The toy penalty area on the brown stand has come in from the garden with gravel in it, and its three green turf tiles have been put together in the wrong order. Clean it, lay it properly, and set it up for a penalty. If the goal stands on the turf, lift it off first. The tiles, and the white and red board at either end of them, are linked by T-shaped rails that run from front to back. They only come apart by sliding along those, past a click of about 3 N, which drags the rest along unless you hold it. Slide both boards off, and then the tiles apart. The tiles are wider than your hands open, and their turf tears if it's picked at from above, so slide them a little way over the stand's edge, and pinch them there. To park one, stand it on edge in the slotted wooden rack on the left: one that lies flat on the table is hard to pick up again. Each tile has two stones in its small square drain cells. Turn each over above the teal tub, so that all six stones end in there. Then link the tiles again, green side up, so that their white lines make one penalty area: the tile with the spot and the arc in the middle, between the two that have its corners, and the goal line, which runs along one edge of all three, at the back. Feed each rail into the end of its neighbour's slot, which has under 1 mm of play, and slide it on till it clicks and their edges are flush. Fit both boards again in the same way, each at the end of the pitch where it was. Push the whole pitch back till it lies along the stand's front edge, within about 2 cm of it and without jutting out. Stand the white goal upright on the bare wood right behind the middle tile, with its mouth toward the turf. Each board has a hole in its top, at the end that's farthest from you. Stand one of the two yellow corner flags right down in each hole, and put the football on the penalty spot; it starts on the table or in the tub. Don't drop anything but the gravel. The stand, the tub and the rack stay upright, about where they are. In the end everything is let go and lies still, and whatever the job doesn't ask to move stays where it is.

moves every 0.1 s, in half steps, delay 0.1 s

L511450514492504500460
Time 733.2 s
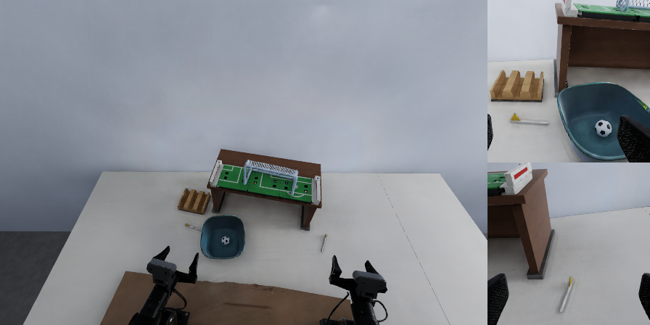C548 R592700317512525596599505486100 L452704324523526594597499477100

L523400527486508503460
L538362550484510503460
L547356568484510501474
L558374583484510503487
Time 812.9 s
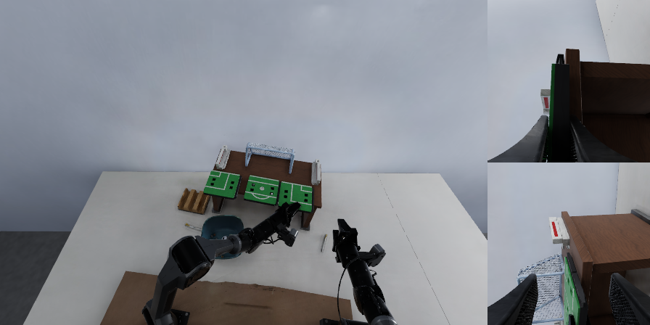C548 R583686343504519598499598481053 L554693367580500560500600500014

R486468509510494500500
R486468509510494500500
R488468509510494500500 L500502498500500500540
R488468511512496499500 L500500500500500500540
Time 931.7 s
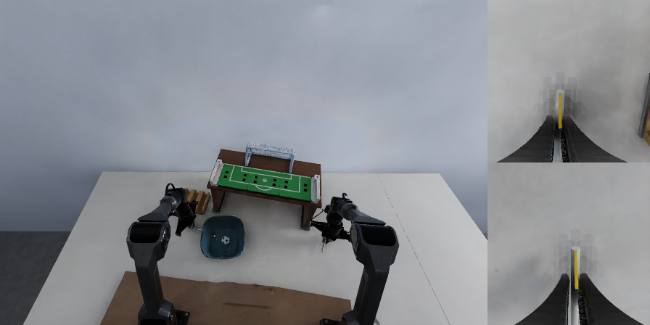C548 R591743351497600491591499459005 L447743369510599495531502595005

R502490502 L498484506
R502490500 L498490504
R502490502 L500494502
R502492502 L500494502
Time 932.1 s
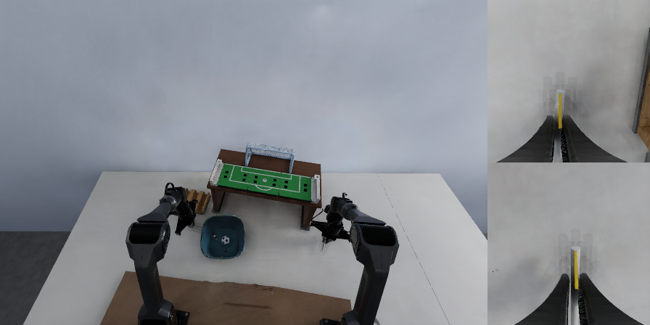C548 R591743351497600491591499459005 L447742369510599496531501595005

R502492502 L500494502
R502492500 L498494502
R502492500 L498494502
R502494500 L498494502
R502494500 L498494502
R502494500 L498494502
R502494500 L500496502
R502494500
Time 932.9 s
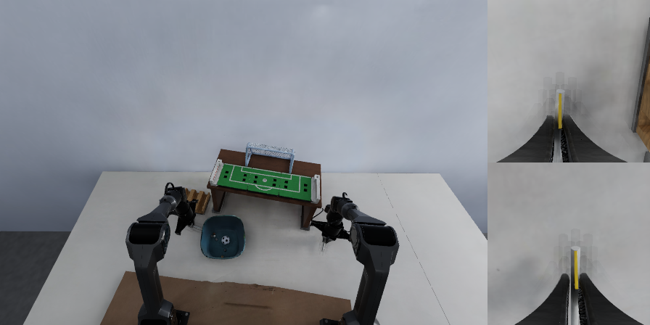C548 R591743351497600491591499458005 L447741369510599497531500595005

R502494500
R502496500
hold
hold
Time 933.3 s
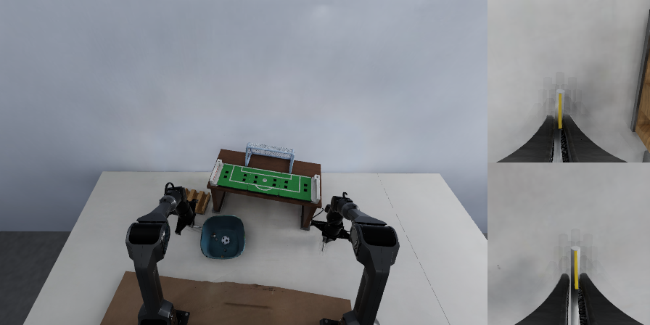C548 R591742351497600491591499458005 L447741369510599497531500595005

hold
R500464500508498500496 L488468501506502506496
R496430500514496497496 L478440501512504509496
R484390495540486494496 L446412509537514524496
R471370487562476491496 L421400514556522539496
R463364476581468486496 L413392516570534549496
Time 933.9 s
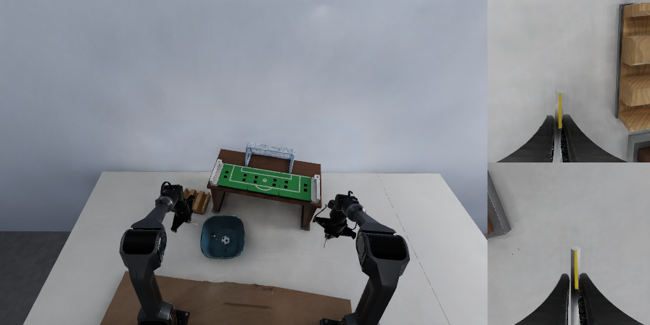C548 R589726349499600509592505461005 L442728370500599512537488592005

R459362474593464484496 L415382520579540552496
R462374468595466483496 L435374515579544554496
R466382464595466485496 L450368510579548554496
R473392485587472486496 L483370517574550551496
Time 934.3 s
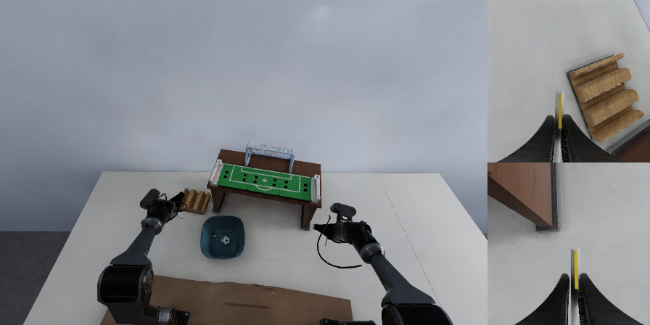C548 R583706343499582558598513483005 L430709371481581555563467570005

R476396507581476486496 L509374524568552547496
R483394553572482489496 L540382546558554539496
R488390585563486487496 L559390565552554534496
R495386610557490485496 L578398582545556530496
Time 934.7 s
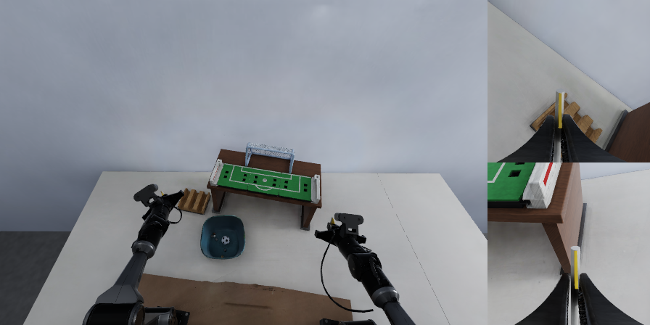C548 R581691348496553585599511497005 L432690376485553584586465537005

R498384624553492485496 L593396596543558530496
R498382630553494485496 L603398597543558530496
R500382630553496485496 L611400595544558532496
R500398624549498488496 L624406582544560532496
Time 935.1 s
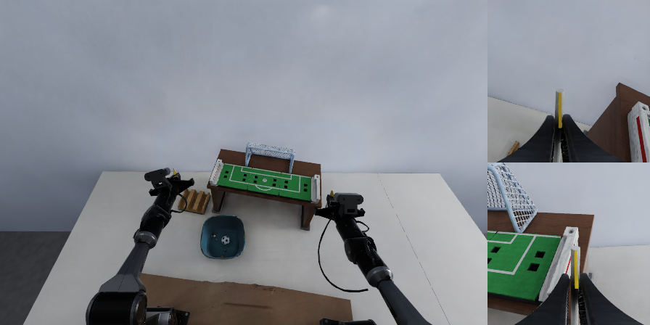C548 R580673369495528596600505503005 L444674392505530595597476502005

R500412620543498488496 L636412572544564532496
R493444612530500493496 L639432561537560530496
R489468609518500495496 L637450558529556527496
R490498577510500496496 L615476563517538515496
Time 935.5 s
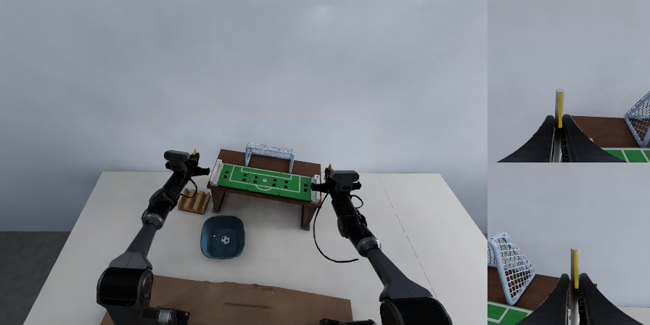C548 R580663389496511599600500504005 L464661404532513594595497468005

R490518551506500498496 L593496570506524508496
R493530524 L563518555500512500496
R495532514 L538532536498506498496
R496534508 L517542519
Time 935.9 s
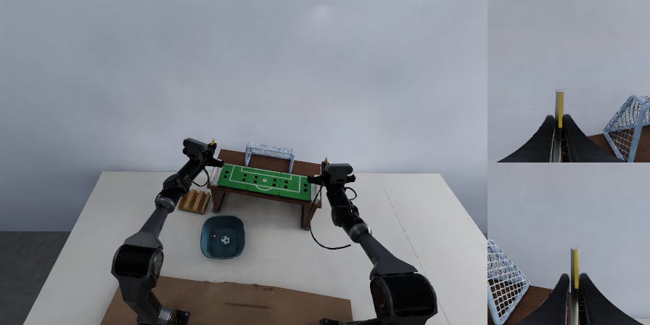C548 R579668395496510599600500504005 L475662413541512591591501459005

R496540506 L509542512
R496530504 L508546506
R496516504 L510550504
R496506502 L512538501
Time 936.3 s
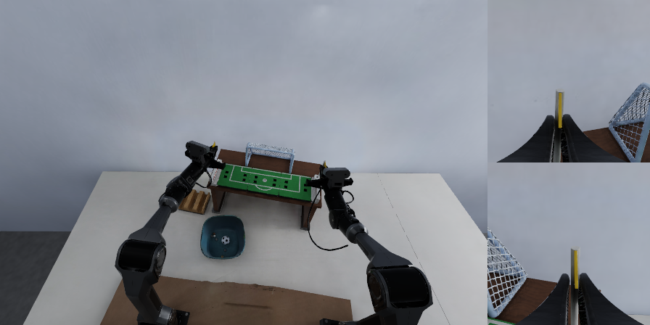C548 R579672395496510599600500504005 L475668414540512591591502460005

R496502502 L512522499
R496504502 L510510500
R496504502 L512506499
R496504502 L512506499
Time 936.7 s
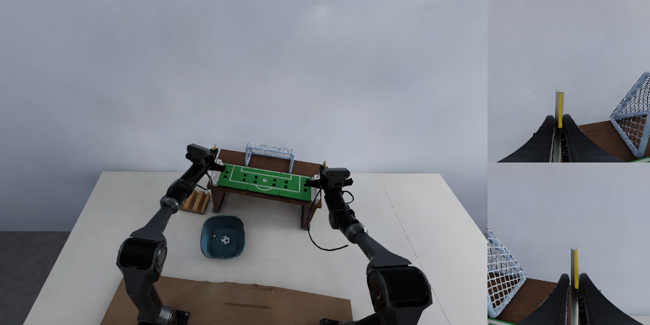C548 R579672395496510599600500504005 L475670414540512591591502460005

R496504502 L512506499
R496504502 L512506499
R496504502 L512506499
R496504502 L512508499
R496504502 L510506500
L506506498
L504504498
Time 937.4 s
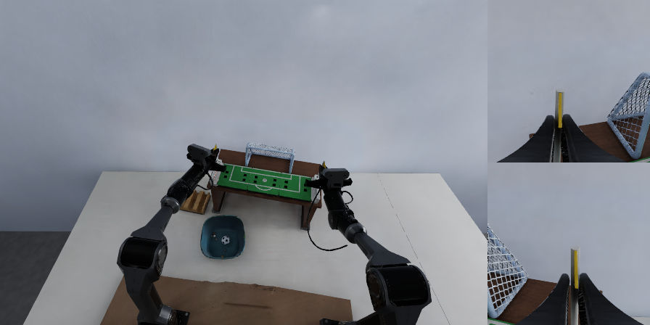C548 R578673395496509600600500504005 L476670414541512590591501459005

L504504498
L502504500
L504504500
L504504500
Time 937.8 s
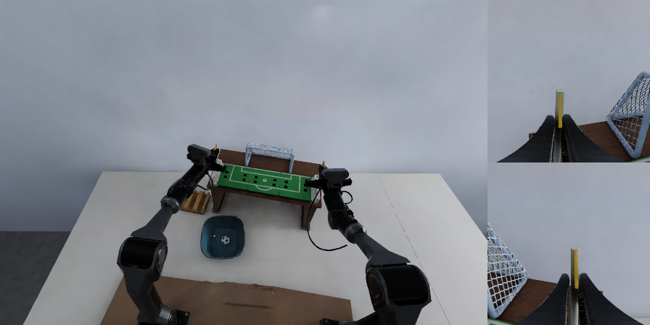C548 R578673395496509600600499504005 L476670414541512590591501459005

L502504500
L502504500
L502504500
L502504500
L502504500
L502504500
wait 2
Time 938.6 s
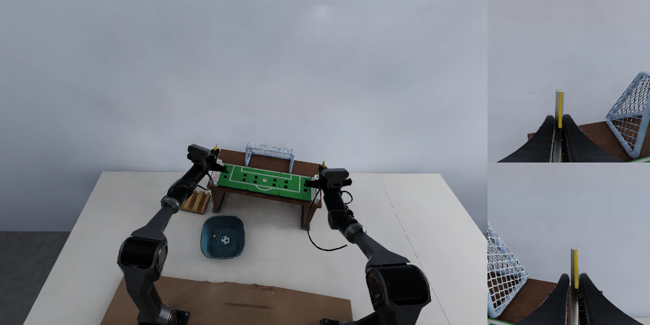C548 R578673395496509600600499504005 L476670414542512590591500458005

hold
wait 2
R500506500 L500504502504500500496
R500512500 L502508504
R500516500 L502514504
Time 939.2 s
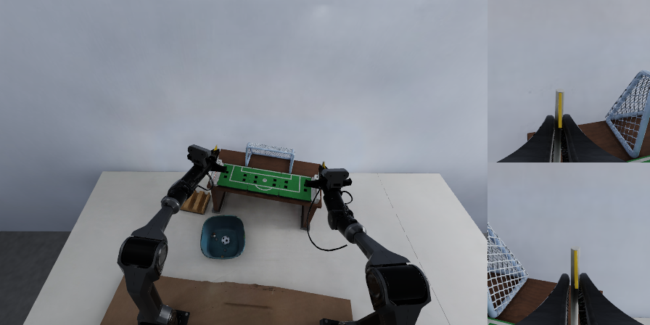C548 R578673395496509600600499504005 L476671414542511590591500458005

R500518502 L500514502502500500496
R500516502 L502514500
R500516500 L502514500
R500522500 L502514500
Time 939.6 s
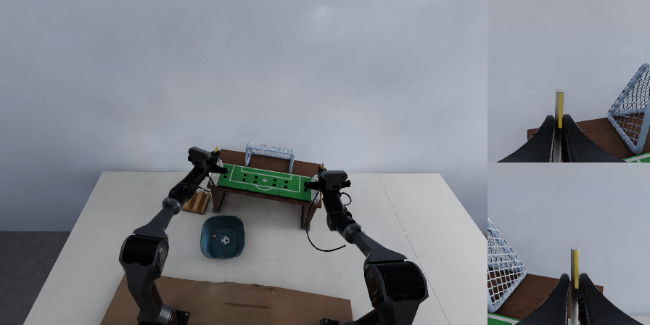C548 R578676395496508600600499505005 L476674415542510590591500458005

R500526500 L502514500
R500526502 L500518502
R500522502 L500520502
R500518502 L500520502
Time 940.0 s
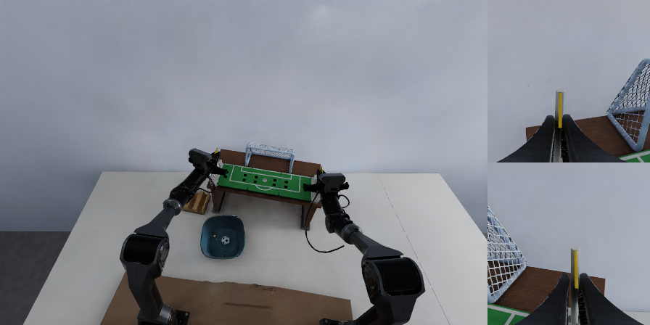C548 R578680395495509600600499505005 L477676415542509590591500458005

R500510500 L498520502
R500508500 L498518502
R500508500 L500516502
R500508500 L498510502
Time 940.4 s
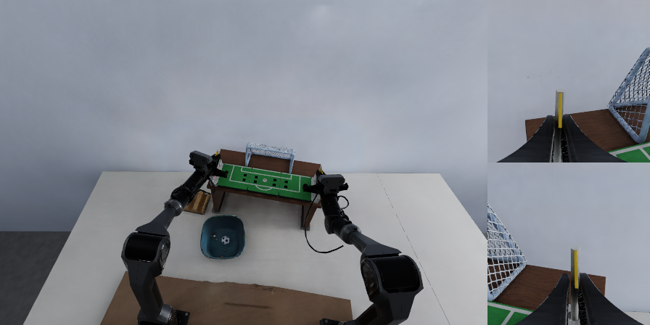C548 R578680395495508600600499505005 L477679415542510590591500458005

R500508500 L498506500
R500506500 L498504500
R500506500 L498504500
R500506500 L498504500
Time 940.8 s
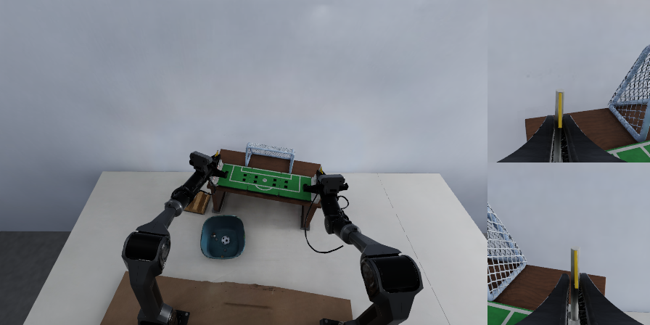C548 R578680395495508600600499505005 L477679415542509590591501458005

R500508500 L498504500
R500508500 L498504500
R500506500 L498504500
R500506500 L498504502
R500508500 L498504502
R500506500 L500504500
R500506500
R500506500 L498504502
R500506500 L498504502
R500506500 L498504500
R500506500 L500504500
R500506500 L500504500
R500506500 L498504502
R500506500 L500504502
R500506500 L498504500
R500506500 L498504500
R502506500 L500504502
R500504500 L500504502
R500504500 L498504500
R500504500 L498504500
R500504500498500500526 L498504502500500500526
R500504500498500500526 L500504502500500500526
R500502500498500498518 L500502500500500500518
R500488500
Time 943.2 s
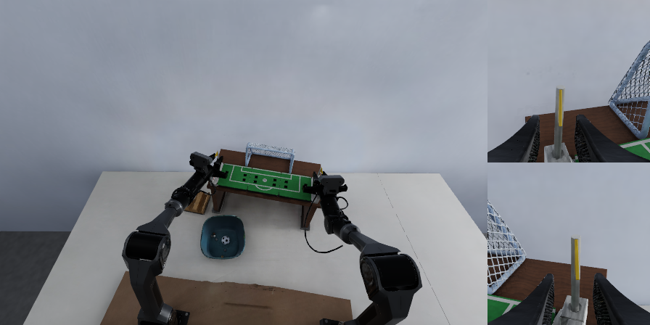C548 R578683395496511599600500504029 L477681415542510590591501458029

R500486500 L500494500
R500486500 L500494500
R500486500 L500492500
R501478476 L489486479
R504470452 L478478455
R513462429504504496500 L475470429500498500500
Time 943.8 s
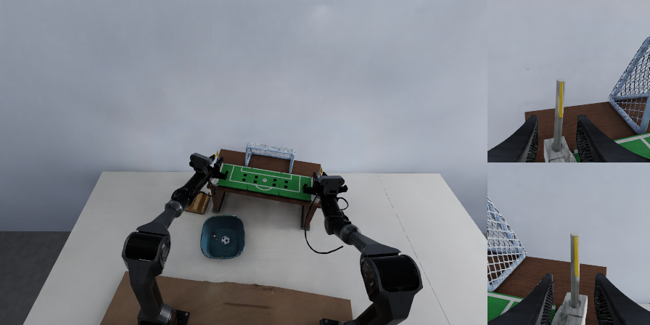C548 R578683392496512599600500504029 L476682412542512590591500458030

R522452423504508494500 L472464415500496502500
R550454410498520490540 L473480393494492506500
R573462396491532486540 L470502375486488511500
R572484380483532489536 L470528369479484513500
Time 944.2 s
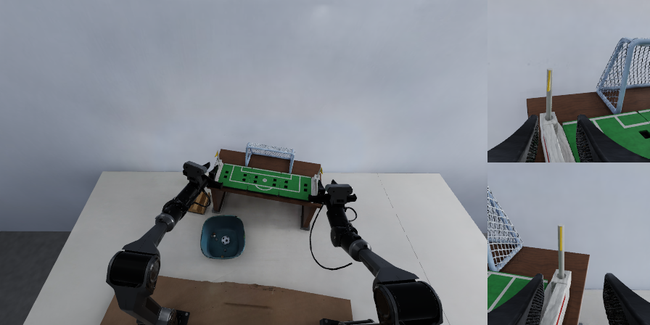C548 R585678378505515599600495496063 L471678395539515591592501461030

R564500369476528491517 L472544371477484515500
R528518365474510499507 L479568395469486518500
R500526364474496505500 L482586415461488520500
R462526374484480511500 L495608436447490525522
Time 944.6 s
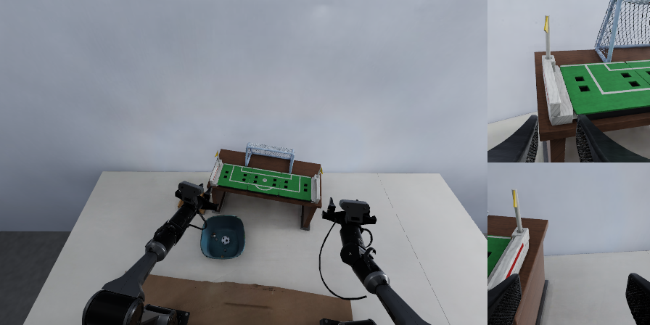C548 R592681355515530594599493486080 L468688376529534589594504467030

R436518385495468512500 L504622448437492529522
R450506426500474510500 L519628447428498533511
R472496465502484504500 L531630446422504536500
R492488490504494498500 L549620428418514534500
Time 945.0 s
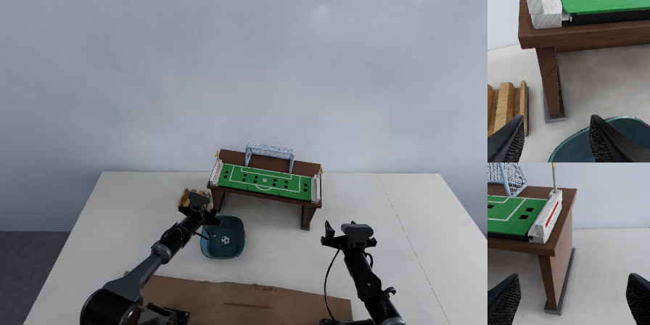C548 R583684341499534594600500501080 L470709366519569570594509466051

R502488496 L558610409417520530500
R504488498 L560592405427524522500
R506488498 L558578409437524515500
R506486498 L543572446460516508500
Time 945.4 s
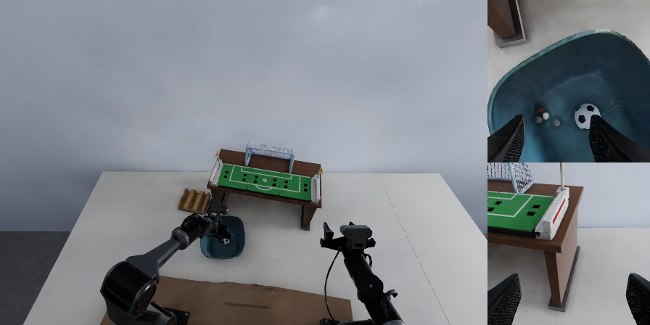C548 R583684341499535594600500502080 L480727350513595529587503451051

R506486498 L529570479478510505500
R508486498 L514544499492504502500
R508488500 L508518506
R506488500 L506502504
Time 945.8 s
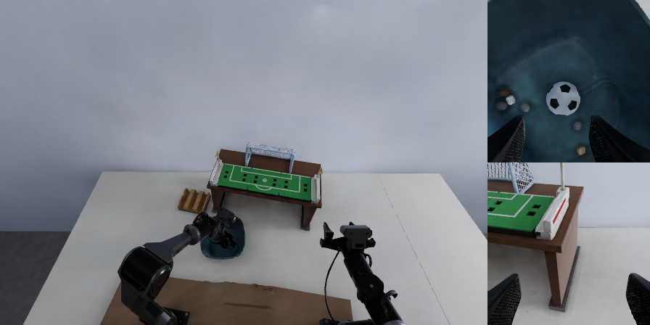C548 R583684341499534594600500501080 L482734349512597522586501449051

R504488500 L504498502
R506488500 L504498502
R508488500504502496500 L504498502
R508488500504502496500 L504498502
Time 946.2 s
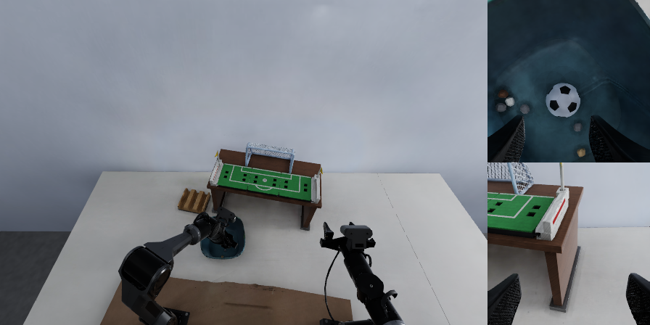C548 R583684341499534594600501501080 L482734349512597522586501449051

R506488500 L504498502
R506488500 L504498502
R506488500 L504498502
R506488500 L504498502
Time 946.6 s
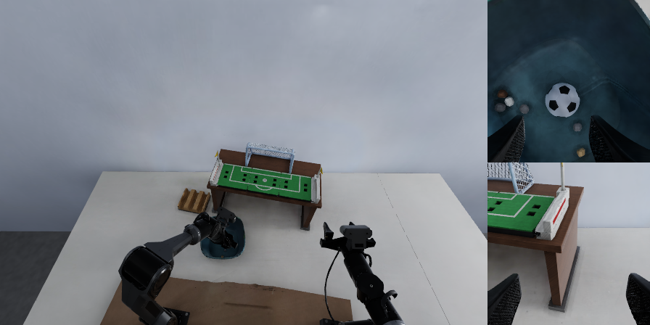C548 R583684341499534594600499502080 L482734348512597522586501449051

R506488500
R506488500
R504488500
R504488500 L500498504
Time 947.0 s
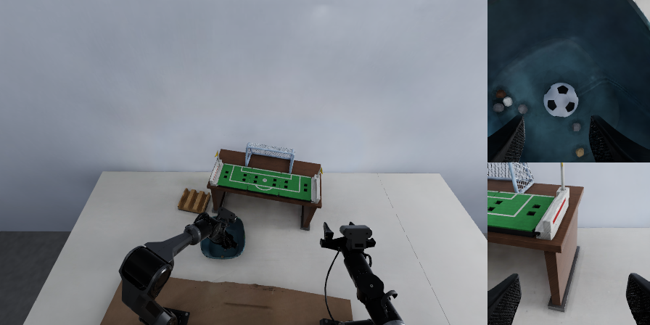C548 R583684341499534594600499502080 L482734348512597522586501449051

R504490500
R504490500
R504490500
R504490500
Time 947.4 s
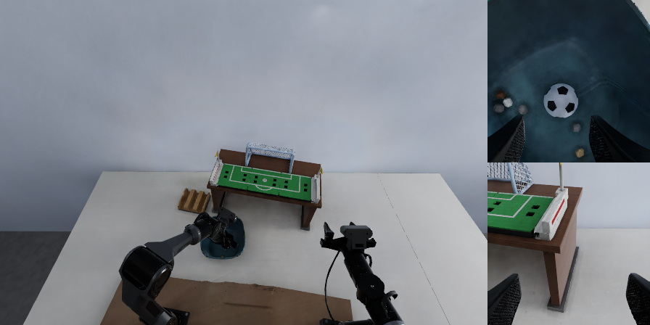C548 R583684341499534594600499501080 L482734348512597522586501449051

R502490500
R502490500
R502490500
R502490500
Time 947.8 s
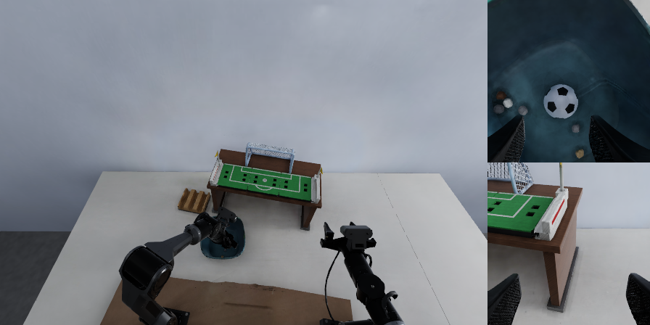C548 R584684341499534594600499501080 L482734349512597522586501449051

R502490500
R504490500
R504490500
R502490502
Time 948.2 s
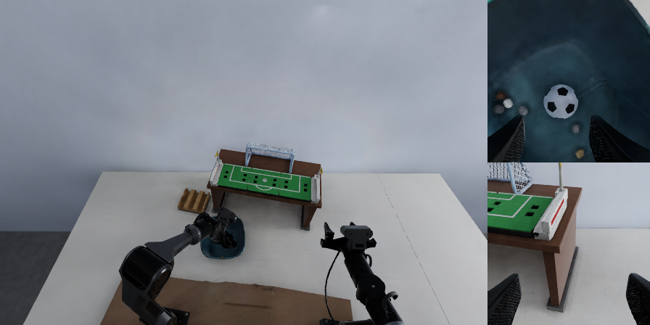C548 R584684340499534594600499501080 L482734349512597522586501449051

R502490502
R502490502 L504518504
R502492500 L508532508
R502490500 L508534508
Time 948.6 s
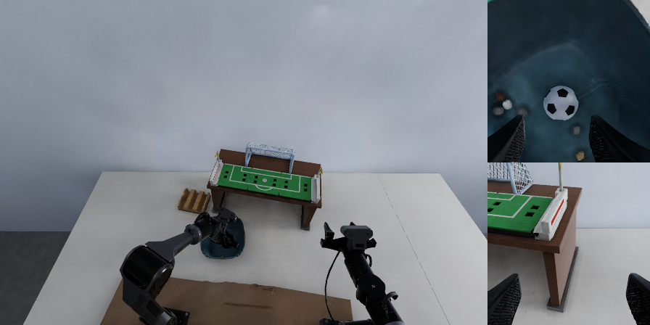C548 R584684340499534594600500501080 L483736350513597522586501449051

R502490502 L506532504
R502490502 L504528502
R502492502 L504528498
R502492502 L502524496
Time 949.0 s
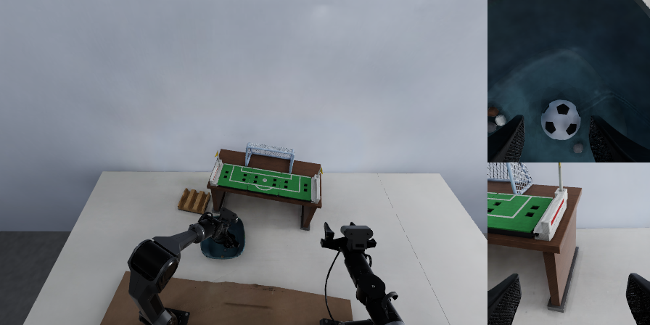C548 R584684340499534594600500501080 L484740351513596523586501449051

R502490502 L502522494
R502492500 L500522494
R502492500 L500522494
R502492500 L500524494
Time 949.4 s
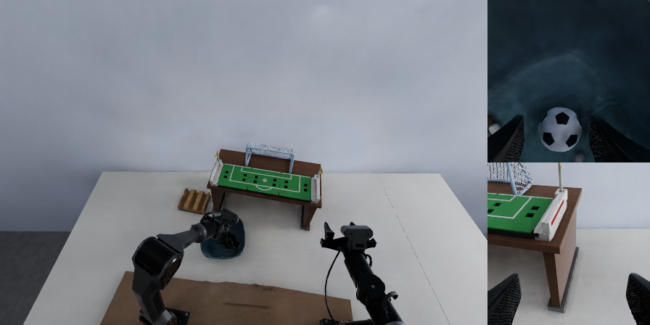C548 R584684340499534594600500501080 L485743352513596523586501448051

R502492500 L498518494
R502492500 L498512492498500502460
R502492500 L498508490498500502460
R502492500 L498506490498500502463
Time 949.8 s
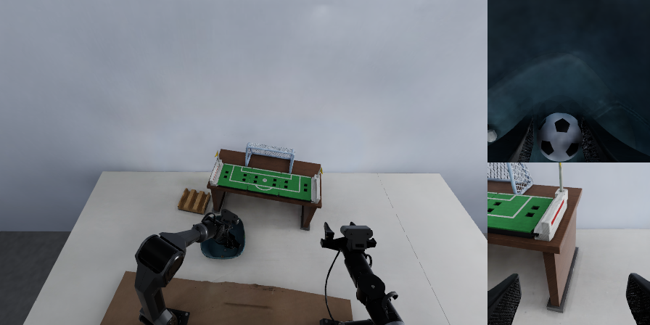C548 R584684340499534594600499501080 L485744352513596523586501449034

R502492500 L496506490498500500467
R502492502 L496506490498500502468
R502492502 L496506490498500502468
R502492500 L496506490
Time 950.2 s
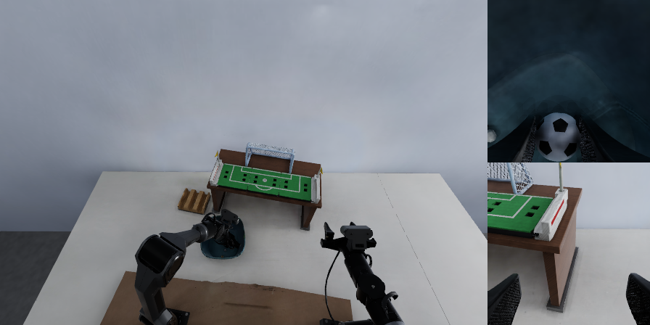C548 R584684340499534594600499501080 L485744352513596523586501449034

R502492500 L496506490
R502492500 L496506490
R502492500 L496506490
R502492500 L496506490
R502492502 L496506490
R502492500 L496506490
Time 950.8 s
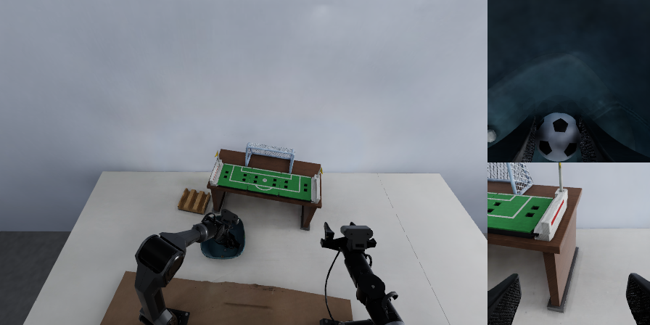C548 R584684340499534594600499501080 L485744352513596523586501449034

R502492500 L496506490
R502492500 L496506490
R502492500 L496506490
R502492500 L498506492
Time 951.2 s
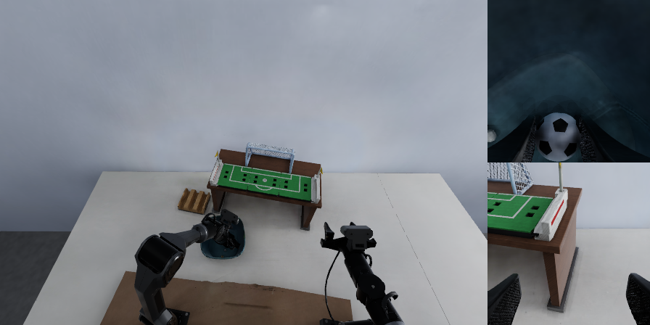C548 R584684340499534594600499501080 L485744352513596524586501449034

R502492502 L498506492
R502492502 L498506492
R502492500 L498506492
R502492500 L496504492
R502492500 L498504492
